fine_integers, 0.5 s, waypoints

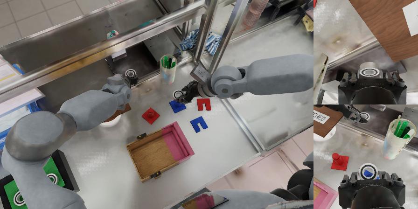R 476 -182 120, 42 26 -87, 53 -85 0, 52. L 687 -36 72, 60 -35 -72, 51 86 0, 52. Camera 129 85 988, 37 -17 -91, -42 -91 0
47601,-18154,12034,-27934,-7995,-7451,5185,68706,-3611,7166,6249,23062,-2558,5182

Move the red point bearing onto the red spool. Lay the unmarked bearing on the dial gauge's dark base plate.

47483,-17994,12002,-27897,-8033,-7423,3988,72279,-4981,6404,6027,22992,-2491,4006
